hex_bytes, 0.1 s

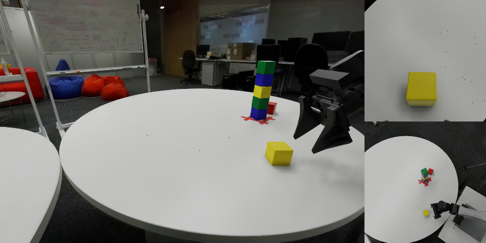R 334 238 418, -80 60 -2, -1 2 100, 74. Camera 303, 0 39 92, 100 1 0

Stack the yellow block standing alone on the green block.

7FE7FB8568077F77F9018
